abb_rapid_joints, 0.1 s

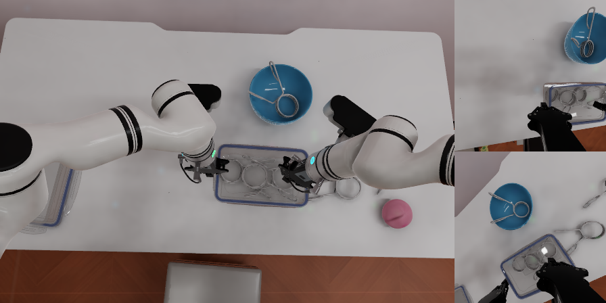R joints 57 77 10 85 83 -36 -89, 306 -158 78, 5 21 -98, -53 -82 -21, 0. L joints -76 -114 -29 -46 -84 61 127, 316 9 66, -5 -11 -99, -4 -99 11, 0. Camera 160 -8 846, 25 -2 -97, 2 -100 3
T_ROB_R: MoveAbsJ [57.4,77.1,9.6,84.9,82.9,-36.0,-89.5], vmax, fine, tool0;
T_ROB_R: g_MoveTo 0.0;
T_ROB_L: MoveAbsJ [-76.5,-113.6,-28.9,-45.9,-84.4,61.4,126.8], vmax, fine, tool0;
T_ROB_L: g_MoveTo 0.0;

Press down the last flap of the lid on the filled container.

T_ROB_R: MoveAbsJ [57.2,77.4,9.6,84.7,82.7,-35.6,-89.5], vmax, fine, tool0;
T_ROB_L: MoveAbsJ [-77.6,-115.7,-29.5,-43.2,-84.8,61.2,127.4], vmax, fine, tool0;
